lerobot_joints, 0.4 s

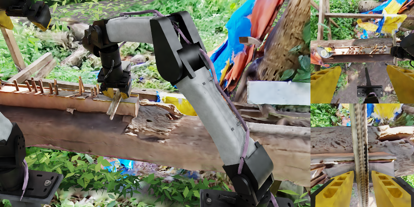R joints 53 138 126 -70 10 54, 326 98 74, 22 0 -98, -3 -100 -1, 36. L joints 12 78 98 -83 6 11, 279 322 310, 47 0 -89, -1 -100 -1, 94. Camera -340 -114 516, 82 11 -57, 13 -99 0
{"right_j1.pos": 52.6, "right_j2.pos": 137.8, "right_j3.pos": 125.8, "right_j4.pos": -70.4, "right_j5.pos": 10.1, "right_j6.pos": 53.6, "right_grip.pos": 38, "left_j1.pos": 12.0, "left_j2.pos": 77.7, "left_j3.pos": 98.1, "left_j4.pos": -83.1, "left_j5.pos": 5.6, "left_j6.pos": 11.2, "left_grip.pos": 100}

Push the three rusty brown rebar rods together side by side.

{"right_j1.pos": 52.8, "right_j2.pos": 137.9, "right_j3.pos": 126.4, "right_j4.pos": -71.1, "right_j5.pos": 10.1, "right_j6.pos": 53.7, "right_grip.pos": 39, "left_j1.pos": 12.0, "left_j2.pos": 77.7, "left_j3.pos": 98.1, "left_j4.pos": -83.1, "left_j5.pos": 5.6, "left_j6.pos": 11.2, "left_grip.pos": 100}
